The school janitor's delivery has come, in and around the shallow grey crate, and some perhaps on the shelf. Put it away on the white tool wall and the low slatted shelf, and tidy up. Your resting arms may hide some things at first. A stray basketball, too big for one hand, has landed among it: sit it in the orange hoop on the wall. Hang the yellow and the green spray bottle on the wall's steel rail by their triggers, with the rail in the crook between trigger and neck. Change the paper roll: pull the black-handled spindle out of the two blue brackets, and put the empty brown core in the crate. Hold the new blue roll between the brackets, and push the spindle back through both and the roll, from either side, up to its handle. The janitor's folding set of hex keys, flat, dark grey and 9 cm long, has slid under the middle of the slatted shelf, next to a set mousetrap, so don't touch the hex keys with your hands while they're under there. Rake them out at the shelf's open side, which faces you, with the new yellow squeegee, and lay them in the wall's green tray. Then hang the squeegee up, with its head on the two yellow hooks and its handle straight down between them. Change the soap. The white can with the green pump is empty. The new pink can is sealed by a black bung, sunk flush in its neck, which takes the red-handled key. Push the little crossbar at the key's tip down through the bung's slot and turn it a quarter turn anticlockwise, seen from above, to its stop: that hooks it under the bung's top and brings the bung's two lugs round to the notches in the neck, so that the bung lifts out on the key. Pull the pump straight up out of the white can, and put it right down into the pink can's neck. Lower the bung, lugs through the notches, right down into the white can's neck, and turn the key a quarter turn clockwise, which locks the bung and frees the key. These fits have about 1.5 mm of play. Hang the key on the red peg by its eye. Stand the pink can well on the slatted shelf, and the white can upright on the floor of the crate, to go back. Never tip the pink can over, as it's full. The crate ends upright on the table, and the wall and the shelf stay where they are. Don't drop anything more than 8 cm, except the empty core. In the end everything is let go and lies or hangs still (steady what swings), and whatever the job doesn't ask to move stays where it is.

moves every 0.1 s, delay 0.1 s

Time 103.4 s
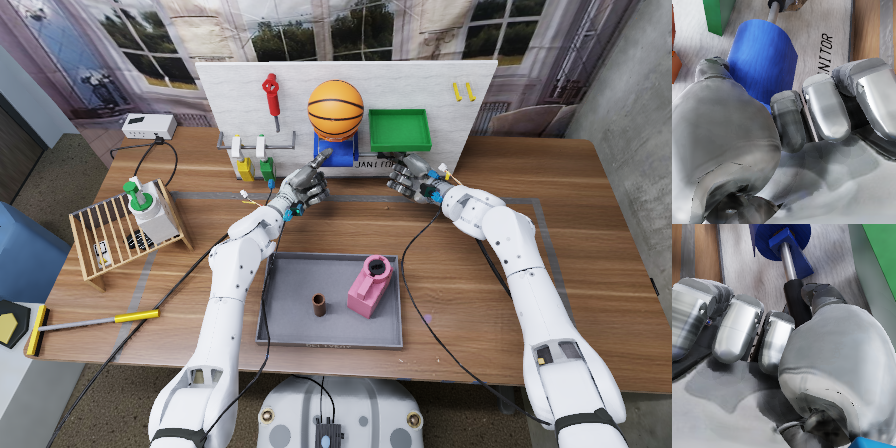C559 R525670403413483546500406466012e576640267 L493672401586474543501586551060e446651260

R491500499
R491500499
R490500499
R490500500
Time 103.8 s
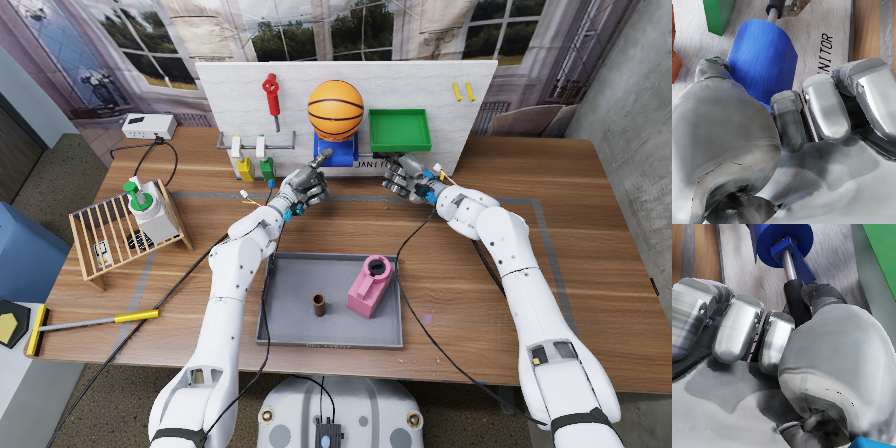C559 R522670403413483546500406466012e575640267 L493672401586474543501586551060e446651260

R490500500
R491500499
R491500499
R491500499
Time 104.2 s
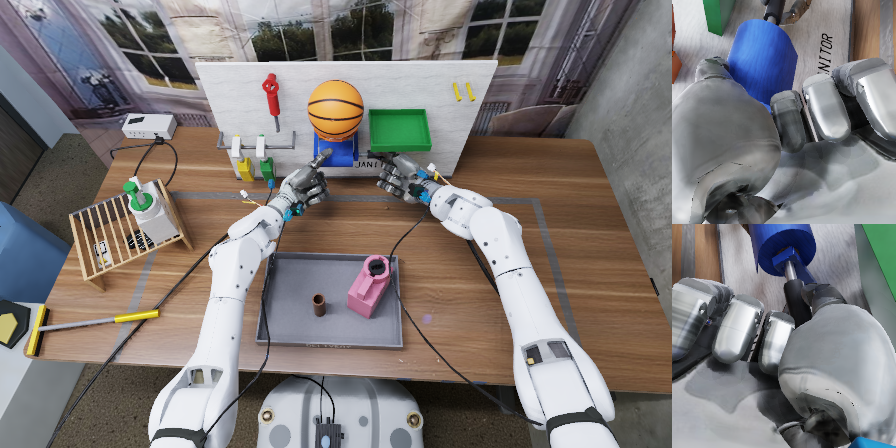C559 R519670403413483546500406466012e573641267 L493672401586474543501586551060e446651260

R490500499
R491500500
R491500500
R491500499
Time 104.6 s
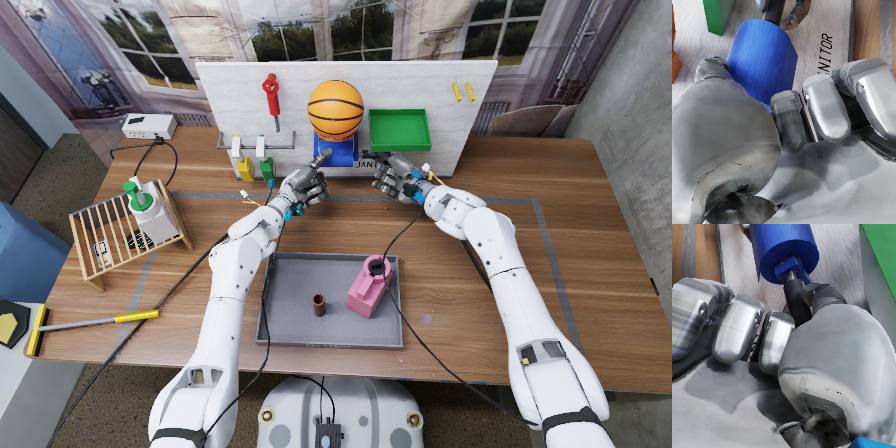C559 R516670403413483546501406466012e572641267 L493672401586474543501586551060e446651260

R491500499
R493500499
R496500500
R498500500
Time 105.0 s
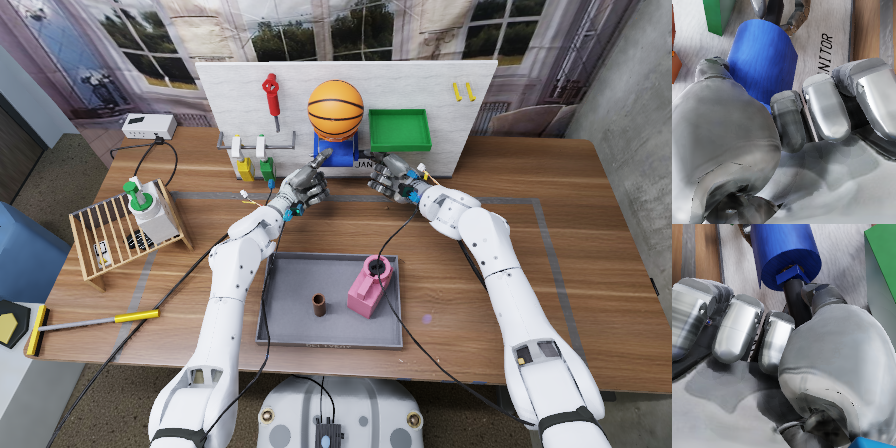C559 R514670403413483546500406466012e571642267 L493672401586474543501586551060e446651260

R498500500
R498500500
R498500500
R500500500
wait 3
R500500500500500500535 L500502500
R500500500500500500535 L500505500
R513502493500500500521 L500504499500501500530
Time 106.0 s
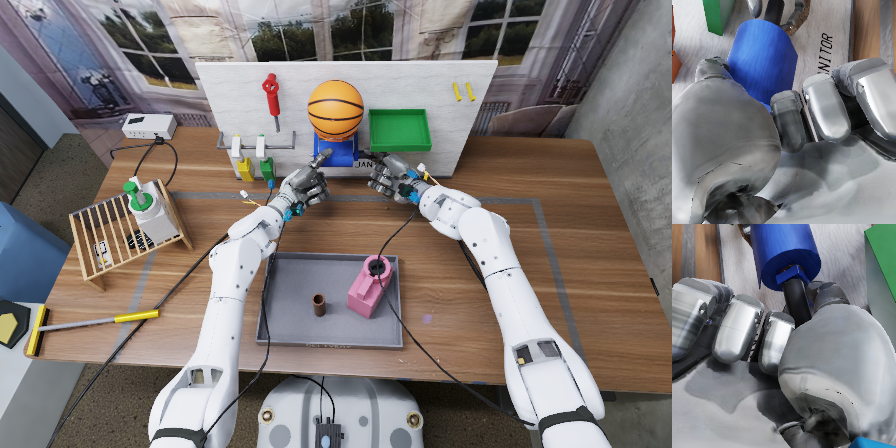C559 R514670403413483546500406466038e572642266 L493673401586474543501586551060e446651260

R526505487 L500502499500501500530
R530506482502501496500 L487504494500500500523
R523504479503501493500 L474509487
R514500471508500485500 L462510480502495504500
